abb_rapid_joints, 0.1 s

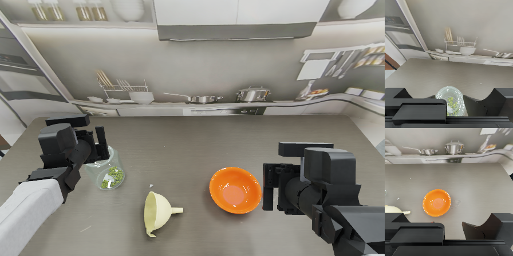R joints -1 73 71 -41 1 0, 338 -230 222, 73 -2 -68, -3 -100 0, 74. L joints 8 103 77 2 0 0, 526 296 188, 91 13 -39, 14 -99 0, 74. Camera 94 -16 694, 72 0 -69, -1 -100 0
T_ROB_R: MoveAbsJ [-1.1,73.1,71.1,-41.0,0.6,0.3], vmax, fine, tool0;
T_ROB_R: g_MoveTo 74.0;
T_ROB_L: MoveAbsJ [7.9,102.6,77.1,2.4,-0.2,0.0], vmax, fine, tool0;
T_ROB_L: g_MoveTo 74.0;

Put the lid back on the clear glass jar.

T_ROB_L: MoveAbsJ [8.8,94.8,73.6,-0.9,0.5,0.4], vmax, fine, tool0;
